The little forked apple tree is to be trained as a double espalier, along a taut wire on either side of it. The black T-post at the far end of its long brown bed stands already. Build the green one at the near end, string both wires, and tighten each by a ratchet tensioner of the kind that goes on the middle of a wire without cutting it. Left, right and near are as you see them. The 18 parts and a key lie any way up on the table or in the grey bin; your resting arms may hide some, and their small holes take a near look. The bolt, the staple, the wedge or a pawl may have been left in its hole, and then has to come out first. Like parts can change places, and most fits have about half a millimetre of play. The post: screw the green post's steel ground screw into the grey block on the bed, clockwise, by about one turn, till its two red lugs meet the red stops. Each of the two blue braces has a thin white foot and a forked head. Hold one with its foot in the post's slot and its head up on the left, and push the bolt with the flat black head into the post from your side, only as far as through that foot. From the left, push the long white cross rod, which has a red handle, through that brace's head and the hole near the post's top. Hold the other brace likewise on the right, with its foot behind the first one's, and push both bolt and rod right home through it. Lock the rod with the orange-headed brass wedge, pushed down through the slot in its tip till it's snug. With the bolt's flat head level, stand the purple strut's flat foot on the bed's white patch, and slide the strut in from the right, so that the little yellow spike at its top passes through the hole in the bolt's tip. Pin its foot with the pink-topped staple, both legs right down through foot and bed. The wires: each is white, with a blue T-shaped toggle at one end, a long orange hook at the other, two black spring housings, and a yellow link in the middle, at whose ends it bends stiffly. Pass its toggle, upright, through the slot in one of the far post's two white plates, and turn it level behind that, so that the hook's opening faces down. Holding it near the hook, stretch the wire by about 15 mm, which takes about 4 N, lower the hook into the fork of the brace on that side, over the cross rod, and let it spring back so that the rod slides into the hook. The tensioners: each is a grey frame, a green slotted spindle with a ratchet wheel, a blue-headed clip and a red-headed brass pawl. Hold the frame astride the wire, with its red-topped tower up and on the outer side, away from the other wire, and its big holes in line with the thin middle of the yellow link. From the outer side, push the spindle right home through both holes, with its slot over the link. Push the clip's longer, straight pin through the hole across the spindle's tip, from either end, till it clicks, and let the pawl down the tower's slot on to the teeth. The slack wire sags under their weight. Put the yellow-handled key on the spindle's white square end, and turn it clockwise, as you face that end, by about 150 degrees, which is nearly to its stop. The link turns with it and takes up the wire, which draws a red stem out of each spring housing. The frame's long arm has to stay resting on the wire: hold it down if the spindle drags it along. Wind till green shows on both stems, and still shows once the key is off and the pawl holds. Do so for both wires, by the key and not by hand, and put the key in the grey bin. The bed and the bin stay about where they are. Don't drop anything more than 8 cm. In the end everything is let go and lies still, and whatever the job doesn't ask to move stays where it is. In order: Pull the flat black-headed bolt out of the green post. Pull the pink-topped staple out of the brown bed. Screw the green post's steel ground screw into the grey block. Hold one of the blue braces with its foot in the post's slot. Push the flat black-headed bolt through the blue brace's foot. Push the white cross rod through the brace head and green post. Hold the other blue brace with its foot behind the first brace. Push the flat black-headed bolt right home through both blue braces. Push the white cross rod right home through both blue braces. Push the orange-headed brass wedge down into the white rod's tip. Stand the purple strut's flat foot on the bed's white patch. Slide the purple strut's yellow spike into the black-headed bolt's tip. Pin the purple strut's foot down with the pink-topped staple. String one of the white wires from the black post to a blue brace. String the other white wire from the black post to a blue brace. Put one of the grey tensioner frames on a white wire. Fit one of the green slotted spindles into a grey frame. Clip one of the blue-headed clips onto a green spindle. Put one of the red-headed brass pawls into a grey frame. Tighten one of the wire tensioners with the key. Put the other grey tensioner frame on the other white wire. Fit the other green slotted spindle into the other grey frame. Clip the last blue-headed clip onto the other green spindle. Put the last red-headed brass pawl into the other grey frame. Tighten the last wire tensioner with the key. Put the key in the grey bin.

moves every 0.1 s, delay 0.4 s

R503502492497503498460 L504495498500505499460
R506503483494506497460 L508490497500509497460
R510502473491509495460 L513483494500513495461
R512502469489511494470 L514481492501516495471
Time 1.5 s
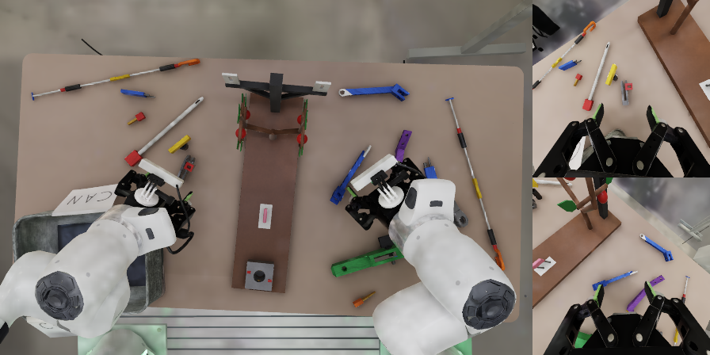C588 R548683254480584550576481562088e598575129 L446692253519588543582509444088e394576137

R513504467488512493480 L519484490500517494481
R512504467488513493490 L521488489500518494490
R513505466487513493500 L524492490500518494500
R513504467487512493500 L525494489501518494500
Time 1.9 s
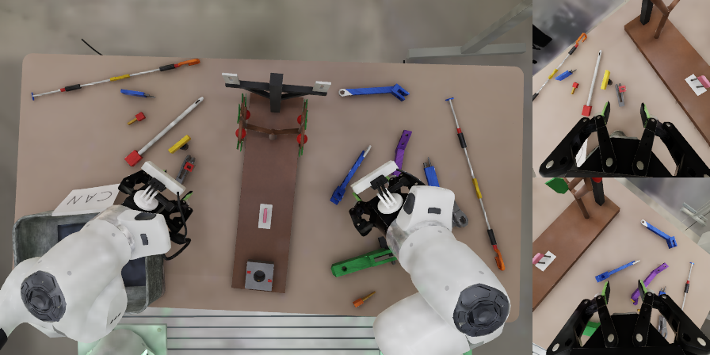C588 R551685244491591540582484555055e597576123 L450686251531586540571507430056e388576137

R512505468488512494500 L526497488501518494500
R512506467488513494500 L525499489500518493500
R511511471490511494500 L525500489500518493500
R510513477491508495500 L525501490500518494500
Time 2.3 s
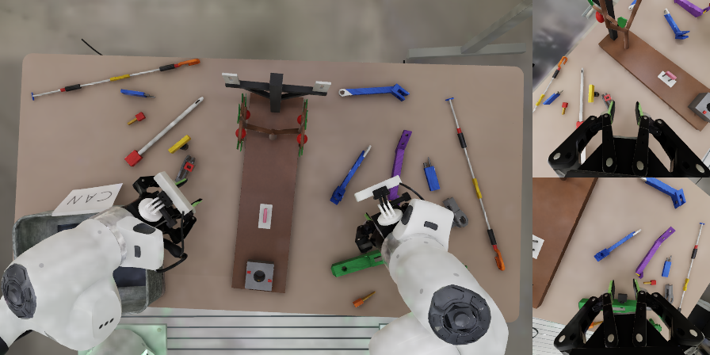C588 R556688230505597522590486542044e597577116 L460682246547583530551503414046e379577139

R506515489495504498500 L525503489501518494500
R503514498 L525506490501518494500
R500508502 L521511492501518494500
R500503500 L518514494500516495500
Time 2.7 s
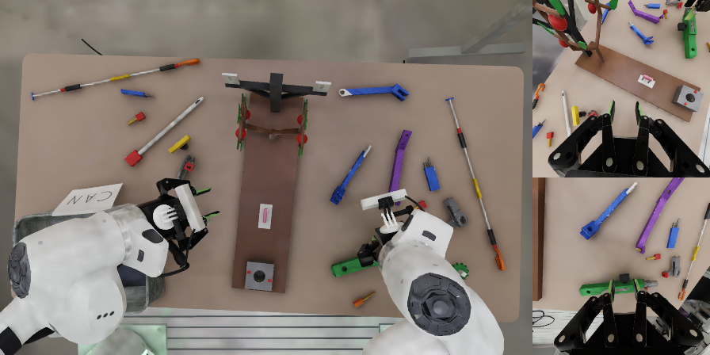C588 R561693217515599504594484529044e596577115 L472683240561578514523500403046e374579147

L512510498500510497500
L510508499500507498500
L509508498500506498500
L509509499500505498500
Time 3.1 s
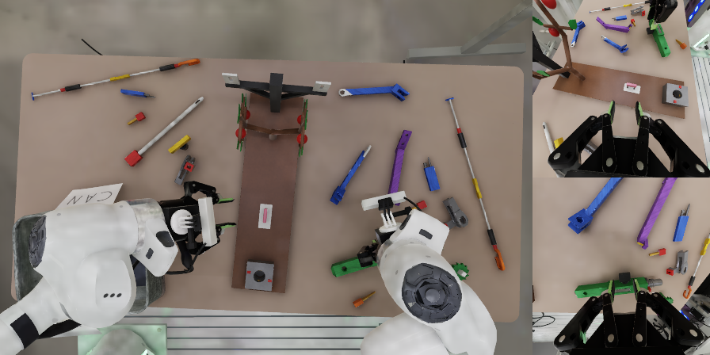C588 R561696216515599503594485529044e595577117 L479686236568574500500500400046e375580154

L507507500501504498500
L506505499500504498500
L504505500
L505505501
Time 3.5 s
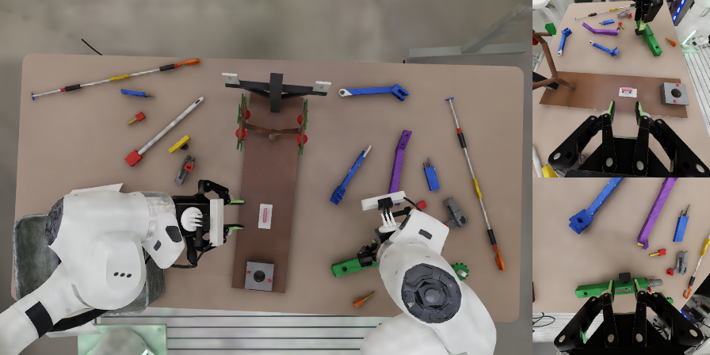C588 R561696216515599503594485529044e595577117 L483690235569572494491500400046e379580160

L507505500
L506505500
L502503502
hold
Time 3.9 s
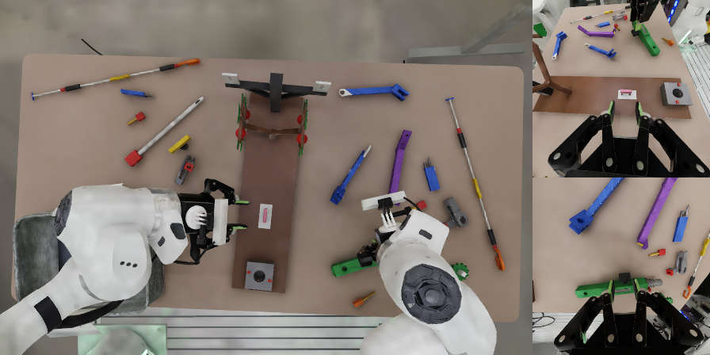C588 R561696216515599503594485529045e595577117 L485692234571570491487500401046e381581162

hold
hold
hold
hold
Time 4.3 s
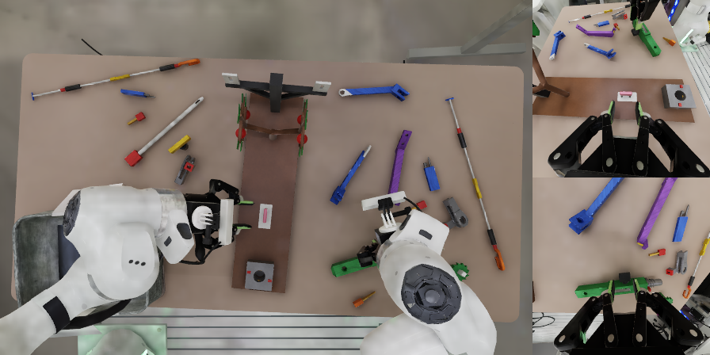C588 R561695216515599503594485529045e595577117 L486693235570571492488500401046e383581163

hold
R503508500499500501500 L506505498500500502500
R505514499498500503500 L511510497
R503514500498500503500 L511509498
R501511501 L508507501
R499509501500499501500 L504506501500500500500
R500510501 L506507500
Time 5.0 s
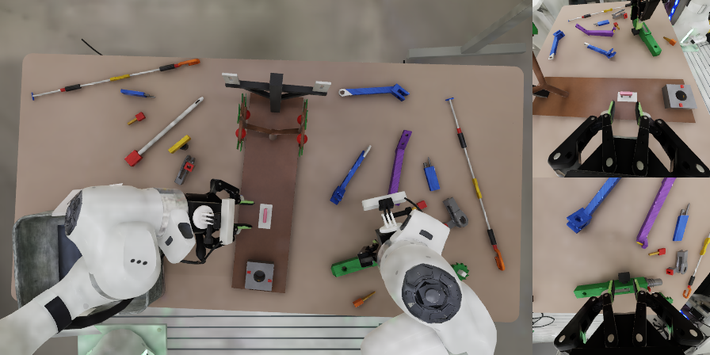C588 R563699216514599502595486529045e595577118 L489695233569572491487500401046e386581164

R500510501499500502500 L507506499
R501508502 L505506500500499501500
R500505502 L503504500
R499506501 L504503500
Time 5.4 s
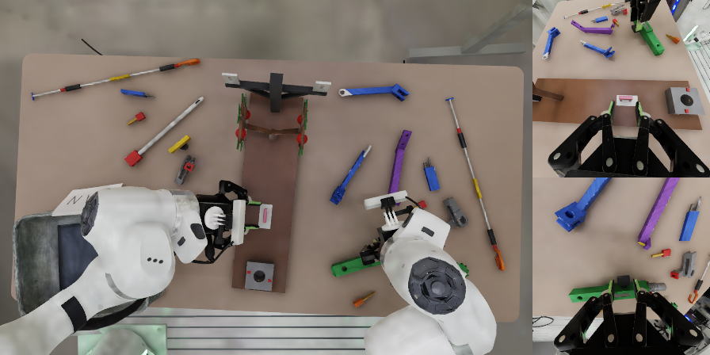C588 R563702216512599501595488530045e595576121 L491698233569572491487500401046e390581166

R499507500 L505504500
R499507500 L504504500
R499504501500499500460 L502502500500500500460
R499500502500500500460 L499501500500500500460
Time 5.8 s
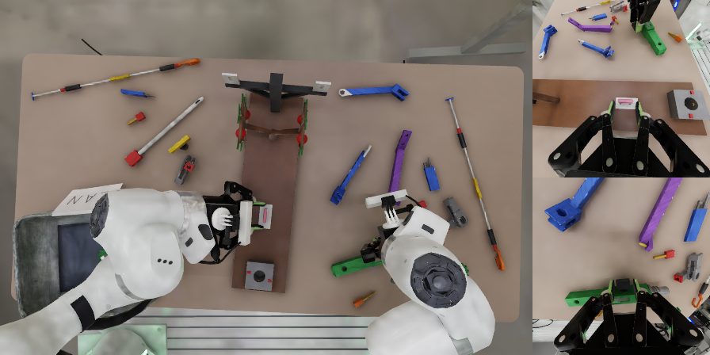C588 R564704216511599500595489529045e594576123 L493699233568573492488500401046e391581167

R499500501500500500460 L499501500500500500460
R499500501500500500468 L499501500500500500466
R499501500500500500470 L499501499500500500469
R499501500500500500470 L499501499500500500469
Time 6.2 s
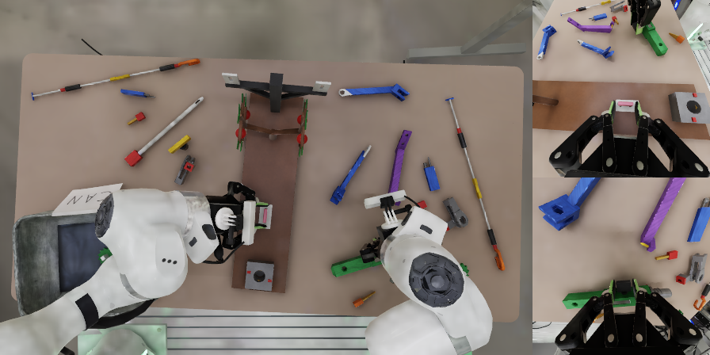C588 R564706216512599501595489530032e594576123 L494700233568573492488500401034e391582169

R499501500500500500470 L499501499500500500469
hold
hold
hold
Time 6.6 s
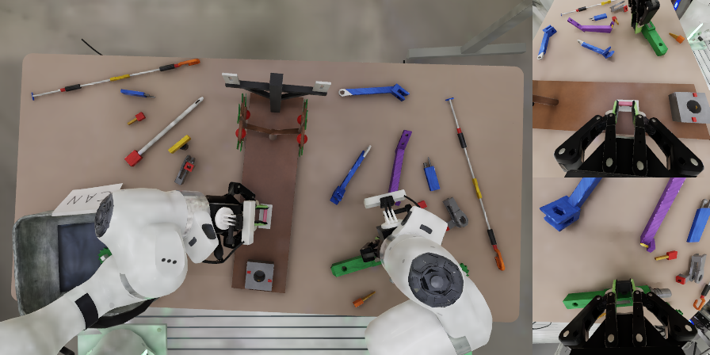C588 R564706216512599501595489530030e594576124 L494700233568573492488500401031e391582169

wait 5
R498500505 L500496500
R497500509 L500492500
R496500513 L500488500
R498500513 L501487500
R498499512 L501486500
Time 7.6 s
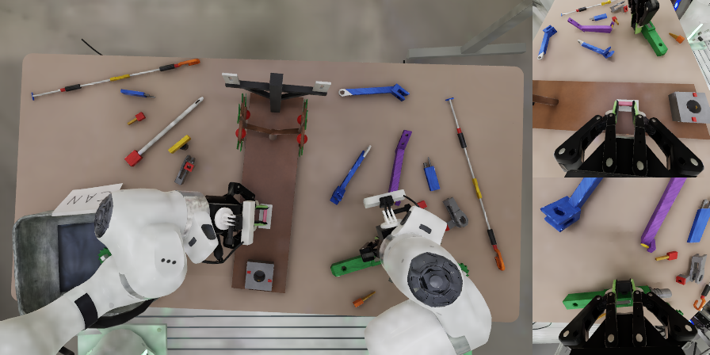C588 R563706216512599501595489530030e594576125 L494700233568573492488501401031e391582168

R498499512 L502486501
R498499512 L502487501
R499499510 L502489501
R500498508 L502490501
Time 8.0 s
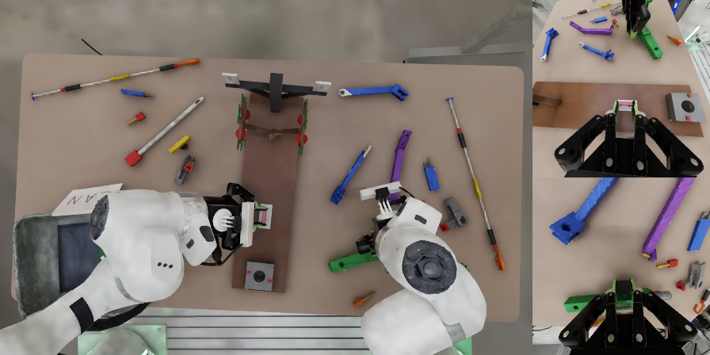C588 R561706221511599501595489530030e593575131 L493695233568573492488500401031e391580164

R500498508 L502490501
R500498509 L503489501
R500498509 L503489501
R501497506 L502492501
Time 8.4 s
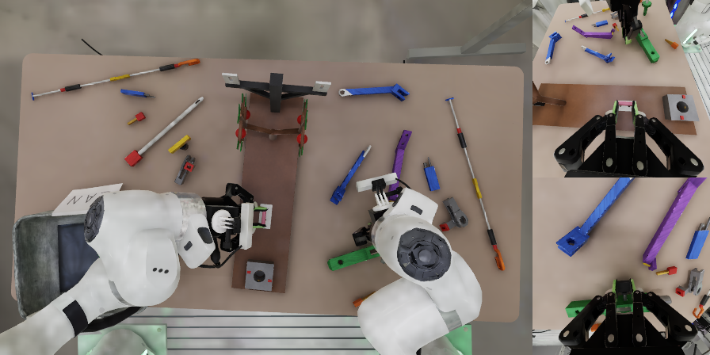C588 R560707224511599500595489530030e592575134 L493693233568573492488501401031e390580162

R502497503 L502495501
R503497501 L502496501
R503497501 L503496501
R503497501 L503496501
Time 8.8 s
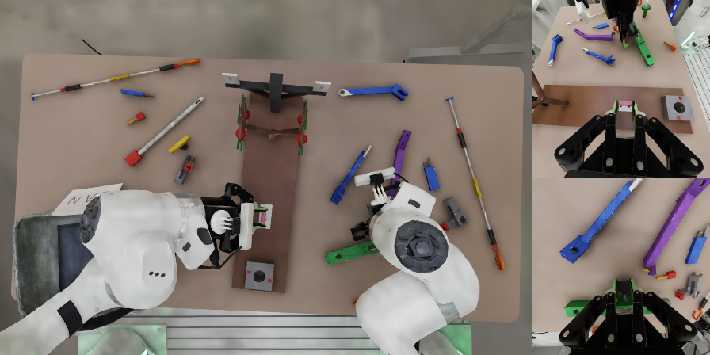C588 R559707227511599501595489530030e592575137 L493690233568573492488501401031e388580162

R502497501 L503496501
R501498500 L502497501
L501499501
hold
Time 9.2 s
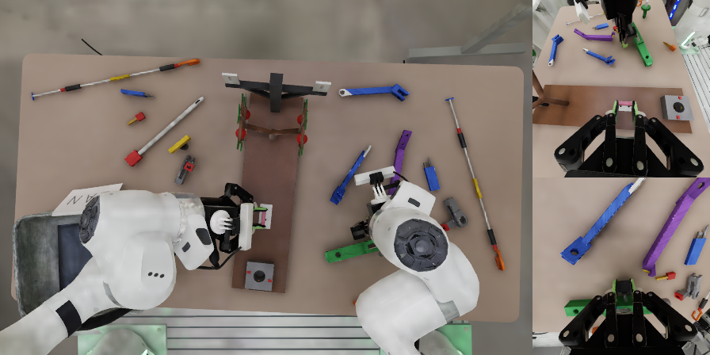C588 R560707227511599501595489529030e592575137 L493690233568573492488500401031e388580161

hold
hold
hold
hold
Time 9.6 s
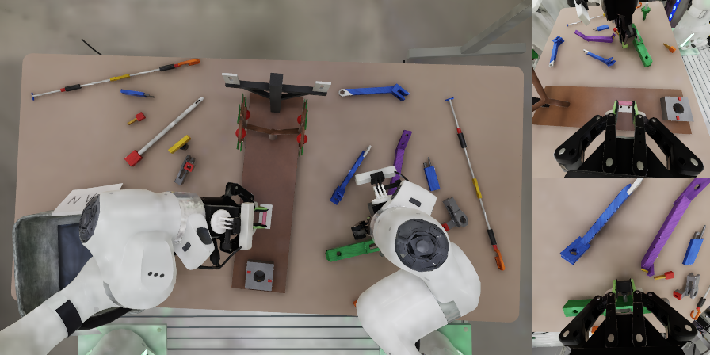C588 R560706227512599501595489530030e592575137 L494689233568573492488500401031e388580161

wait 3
L500495500
L500490500
L495488492503503505490
L490489484505505510490
L487496479507506514490
L487500479509507515490
L486504479510507515490
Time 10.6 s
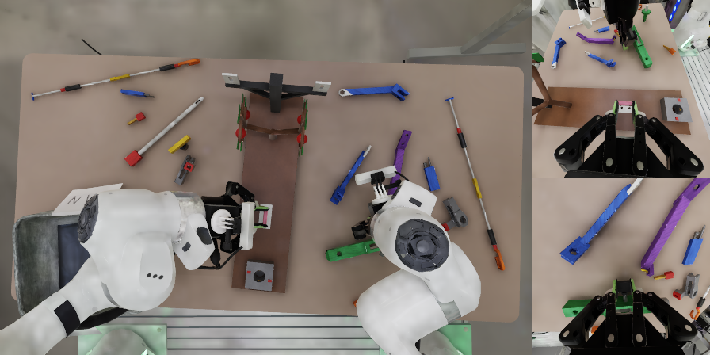C588 R560706227512599501595489530030e592575137 L494686233567574492486502401031e387579159

L486502479510507515490
L486502479510507515490
L485503479509507515490
L486503480510507515490
